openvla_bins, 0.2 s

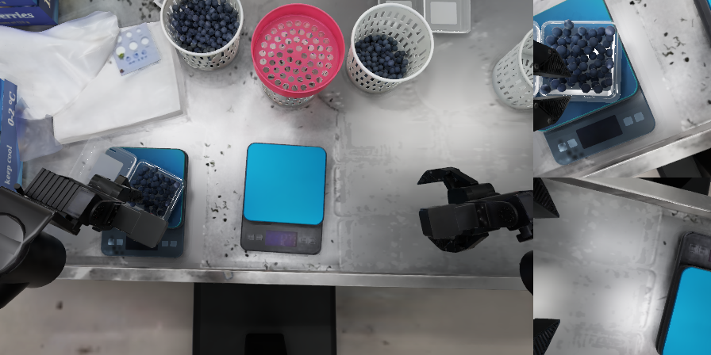R 320 65 752, -20 9 98, -17 -98 5, 103. L -278 58 762, -1 11 99, -42 90 -10, 22. Camera 878, 2 -11 -99

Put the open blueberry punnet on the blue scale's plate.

130 128 127 128 128 128 254 124 130 128 128 129 131 54
